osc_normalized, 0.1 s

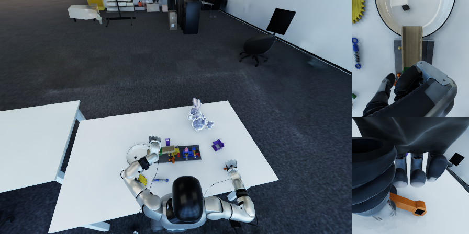R 264 -358 7, 0 -25 -97, -100 -6 1, 9, tips 8 -85 131, 7 -107 130, 13 -77 86, 27 -80 86, 39 -82 70. L 373 145 150, -2 -3 -100, 100 6 -2, 55, tips 4 60 138, 0 128 135, 10 78 86, 25 81 82, 38 84 71. Camera -129 50 1011, 66 -4 -75, -4 -100 2

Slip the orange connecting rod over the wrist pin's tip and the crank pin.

[-0.001, -0.008, 0.000, 0.000, 0.000, -0.012, 1.00, 0.000, 0.000, 0.000, 0.000, 0.000, 0.000, 0.000, 0.000, 0.000, 0.000, 0.000, 0.000, 0.000, 0.000, 0.000, 0.000, 0.000, 0.000, 0.000, 0.000, 0.000, -0.42, 0.000, 0.000, 0.000, 0.000, 0.000, 0.000, 0.000, 0.000, 0.000, 0.000, 0.000, 0.000, 0.000, 0.000, 0.000]
